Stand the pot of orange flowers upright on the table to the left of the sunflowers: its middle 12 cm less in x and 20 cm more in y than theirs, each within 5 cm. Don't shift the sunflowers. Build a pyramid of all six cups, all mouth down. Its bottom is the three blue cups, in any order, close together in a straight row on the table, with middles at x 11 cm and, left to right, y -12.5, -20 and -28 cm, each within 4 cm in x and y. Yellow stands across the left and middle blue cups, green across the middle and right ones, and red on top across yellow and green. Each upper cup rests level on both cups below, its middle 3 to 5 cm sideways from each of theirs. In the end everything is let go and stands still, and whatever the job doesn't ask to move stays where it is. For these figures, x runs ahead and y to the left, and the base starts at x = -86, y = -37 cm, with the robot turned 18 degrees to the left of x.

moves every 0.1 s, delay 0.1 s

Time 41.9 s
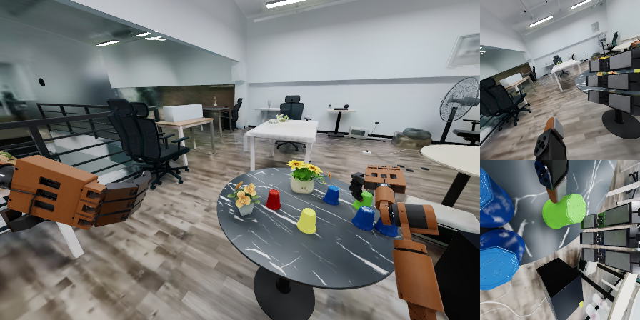C522 R645611411500600500400500494049e602626290 L400566355473519594590471532087e344589293 E500523

R503502502
R500501500500500500490
R500500500500500500491
hold
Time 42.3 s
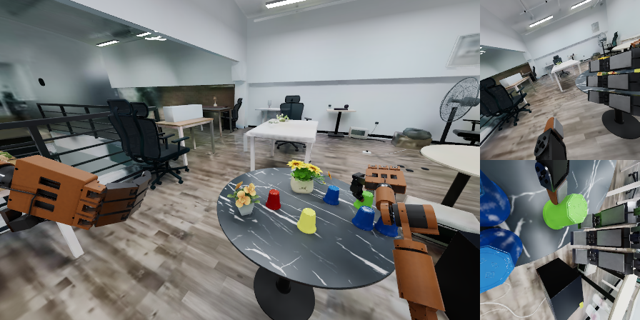C522 R646612412500600500400500494041e603626290 L400566355473519594590471532087e344589293 E500523

hold
hold
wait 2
R500498500
R500496500
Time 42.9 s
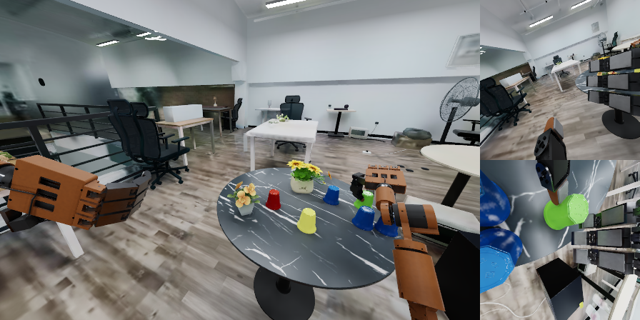C522 R646612412500600500400500494040e603625290 L400566355473519594590471532087e344589293 E500523

R500492500
R500488500
R500486500
R500488500
